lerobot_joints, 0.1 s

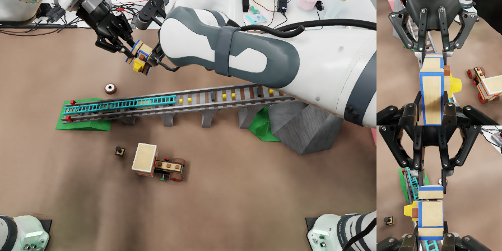R joints 78 26 -34 -93 41 139 -43, 489 88 323, 17 51 -84, 92 -38 -4, 32. L joints 9 17 -33 -100 -39 108 104, 517 154 330, -30 -66 -69, -92 38 4, 31. Camera -1 -5 847, 45 -3 -89, 0 -100 3
{"right_j1.pos": 78.0, "right_j2.pos": 25.8, "right_j3.pos": -33.9, "right_j4.pos": -92.6, "right_j5.pos": 40.6, "right_j6.pos": 139.4, "right_j7.pos": -42.6, "right_grip.pos": 36, "left_j1.pos": 9.3, "left_j2.pos": 17.3, "left_j3.pos": -33.4, "left_j4.pos": -100.3, "left_j5.pos": -38.9, "left_j6.pos": 108.3, "left_j7.pos": 103.6, "left_grip.pos": 35}

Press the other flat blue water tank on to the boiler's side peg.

{"right_j1.pos": 78.2, "right_j2.pos": 25.6, "right_j3.pos": -33.9, "right_j4.pos": -92.7, "right_j5.pos": 40.5, "right_j6.pos": 139.5, "right_j7.pos": -42.6, "right_grip.pos": 0, "left_j1.pos": 9.3, "left_j2.pos": 16.9, "left_j3.pos": -33.5, "left_j4.pos": -100.5, "left_j5.pos": -39.1, "left_j6.pos": 108.3, "left_j7.pos": 103.6, "left_grip.pos": 0}
